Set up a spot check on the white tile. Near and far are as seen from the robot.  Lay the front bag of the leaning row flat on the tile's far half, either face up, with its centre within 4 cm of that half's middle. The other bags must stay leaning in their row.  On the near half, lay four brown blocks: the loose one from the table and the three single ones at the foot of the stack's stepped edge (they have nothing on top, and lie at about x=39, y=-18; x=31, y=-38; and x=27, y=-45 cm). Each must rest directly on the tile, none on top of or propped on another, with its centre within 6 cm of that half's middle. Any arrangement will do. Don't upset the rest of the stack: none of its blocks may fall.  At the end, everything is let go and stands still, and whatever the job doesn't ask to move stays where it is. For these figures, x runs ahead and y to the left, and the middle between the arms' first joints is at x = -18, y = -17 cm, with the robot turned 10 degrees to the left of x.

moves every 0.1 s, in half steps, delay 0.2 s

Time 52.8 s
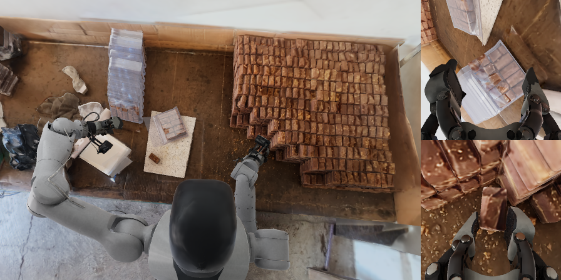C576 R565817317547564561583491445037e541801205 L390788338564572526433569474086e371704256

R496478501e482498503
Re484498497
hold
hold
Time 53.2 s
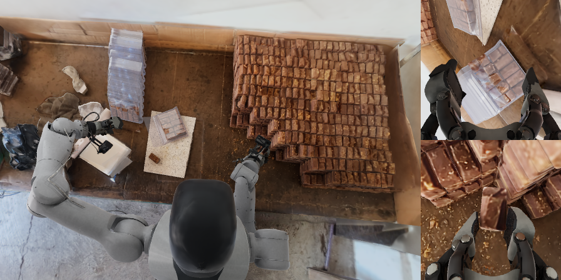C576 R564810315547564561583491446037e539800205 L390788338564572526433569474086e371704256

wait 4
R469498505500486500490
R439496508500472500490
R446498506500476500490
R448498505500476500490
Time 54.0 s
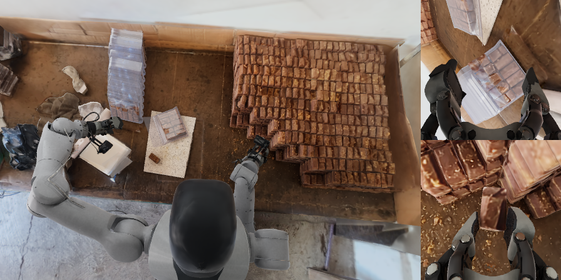C576 R560810316543564564586492451037e538800204 L390788338564572526433569474086e371704256

R435496507500468500490e500498485
R446496504501474498490e495498488
R447498503500476500490
R433498507499470502490
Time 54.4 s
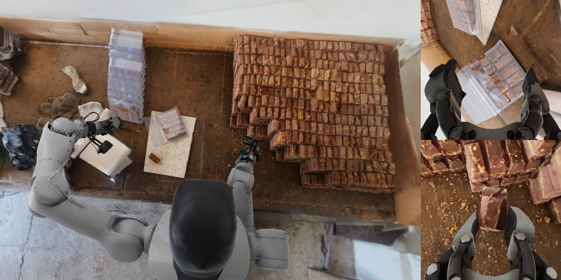C576 R549809317530564571594491468037e539800202 L390788338564572526433569474086e371704256

R446496506500476500490
R448496505501476498490
R434494509500470500490
R448496507500476500490
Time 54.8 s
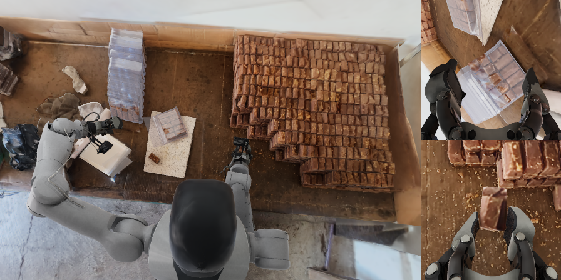C576 R538809318517564575599491485037e540800201 L390788338564572526433569474086e371704256

R448496507500476500490
R435496507500470500490e499502510
R448496507500476500490e494500506
R448496507500476500490
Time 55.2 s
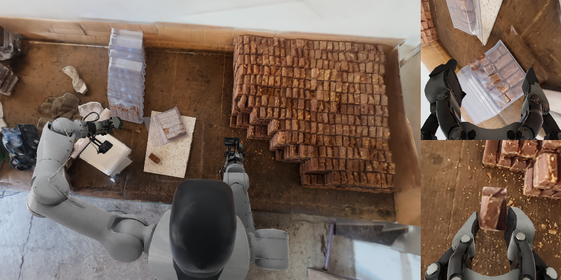C576 R526808319502564577600491504037e542801203 L390788338564572526433569474086e371704256

R433496509500470500490
R446496506502476501490
R448496505500476500490
R436496505500470500490
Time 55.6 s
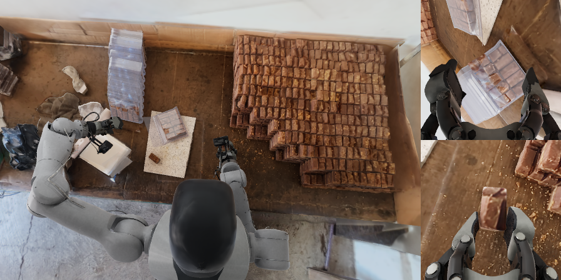C576 R515807320488564576597492523037e541801206 L390788338564572526433569474086e371704256

R448496507500476500490
R448496507501478498490
R435496507501472498490
R444496506500476500490
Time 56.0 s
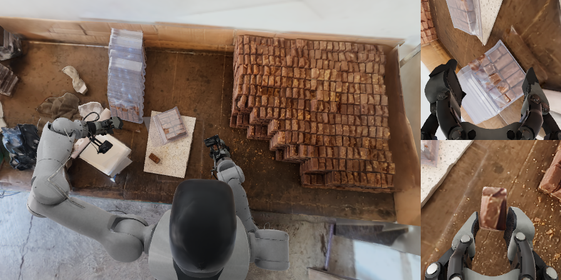C576 R504806321475564573591492540037e542801210 L390788338564572526433569474086e371704256

R446498504500478500490
R433500500500476500490
R425498500500474500490
R426498496502478501490
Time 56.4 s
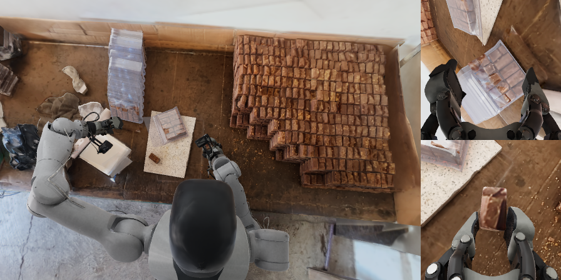C576 R492806322463564567583491555037e541801215 L390788338564572526433569474086e371704256

R425502494502482501490e498496529
R422506489500482500490e498496529
R448504492500486500490
R450506491500490500490
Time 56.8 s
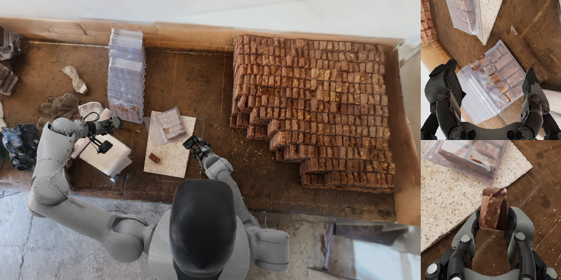C576 R478807321453564561574491566037e539800220 L390788338564572526433569474086e371704256

R437506487500490500490
R422508482500488500490
R447504488500492500490e496496520
R447504488500492500490e499496525
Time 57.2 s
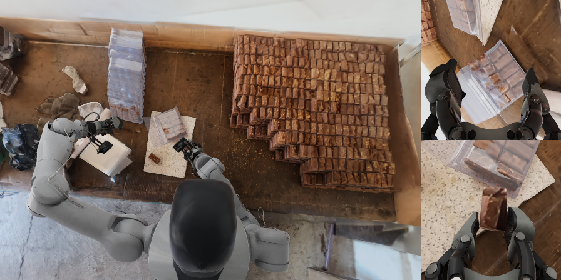C576 R466808319448564557569491572037e537800223 L390788338564572526433569474086e371704256

R439508488501490498490
R426512482498490499490
R447504488500494500490
R447506490500492500490e498492529
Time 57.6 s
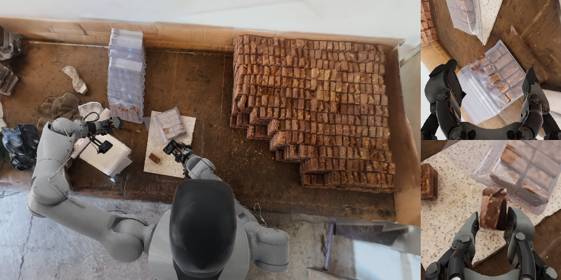C576 R455810316445564554565491576037e535798227 L390788338564572526433569474086e371704256

R438514490500490500490e498490535
R436516489502490499490
R456528499
R467534507
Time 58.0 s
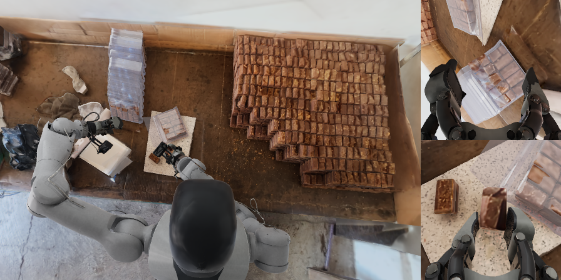C576 R443812314442564551560492579037e533797231 L390788338564572526433569474086e371704256

R486530506e511494526
R496516501e517496526
R503508503501498496514
R506508502499500498513
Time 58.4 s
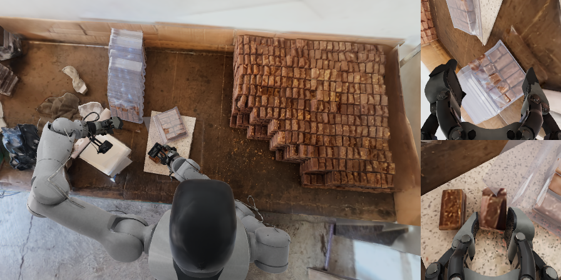C576 R437816314441563550560492580037e531796234 L390788338564572526433569474086e371704256

R504508499499500498511
R502506499
R502504501
R502504501
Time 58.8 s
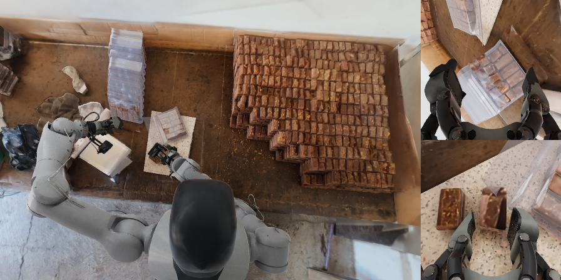C576 R437816315441563550559491580049e533795235 L390788338564572526433569474086e371704256

hold
R506480494
R512458489
R512442489
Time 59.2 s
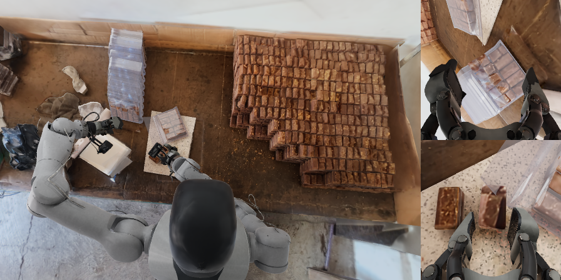C576 R438817315442564550559491580049e533795235 L390788338564572526433569474086e371704256

R512442489e514498517
R507464496e514498517
R504484501
hold
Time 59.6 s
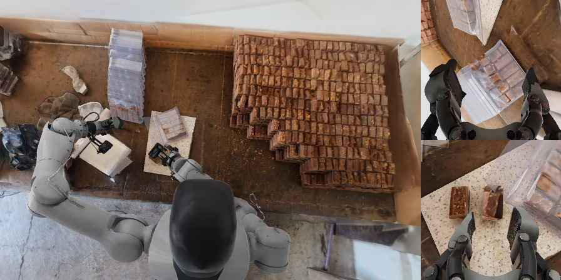C576 R440807312442564550559492580049e534795236 L390788338564572526433569474086e371704256

hold
hold
R530500499500506500500
R560500495500512500500
R576502496500516500500
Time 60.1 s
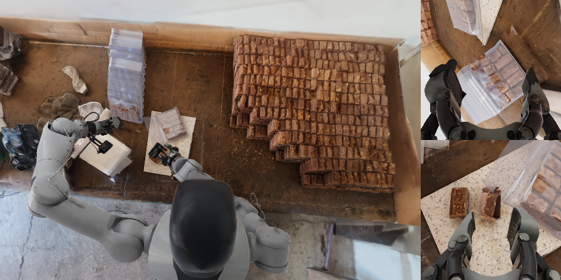C576 R441806312442564550560491580049e536796237 L390788338564572526433569474086e371704256

R553504497500512500500
R553504497501512498500e537508488
R566502497501514498500e546508485
R576502496501514498500
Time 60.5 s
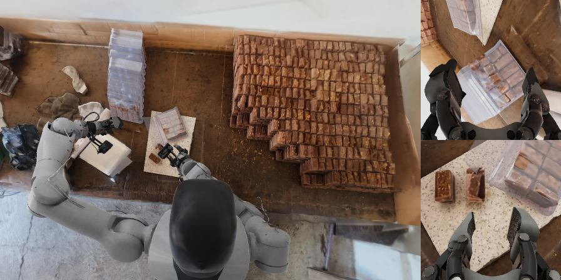C576 R453806311447564556567491574049e542798233 L390788338564572526433569474086e371704256

R553502497500510500500
R553502497500512500500
R566502497501514498500
R579502495501516498500
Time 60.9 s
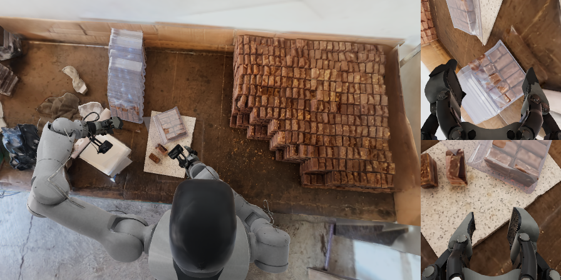C576 R464806311452564560572491568049e550800229 L390788338564572526433569474086e371704256

R555502498500512500500
R554502496500512500500
R566502495501514498500e544498480
R577502494501516498500e551496476
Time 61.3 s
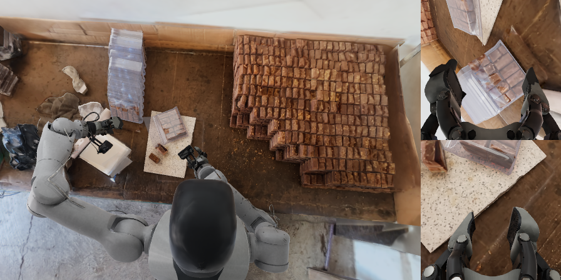C576 R476806310458564564578490561049e556800224 L390788338564572526433569474086e371704256

R553502497501510498500
R554504496501512498500
R565502493500516500500
R578504490501518498500
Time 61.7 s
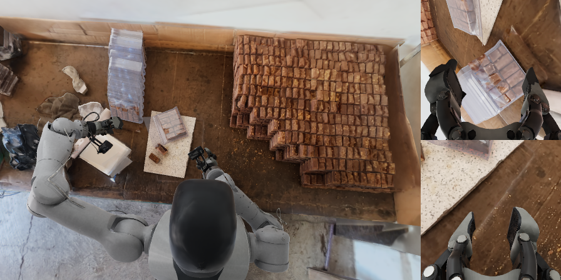C576 R488806309464564568583489554049e564800220 L390788338564572526433569474086e371704256

R554504494501512498500
R552504493501514498500
R566502491502518501500
R577502488501520498500
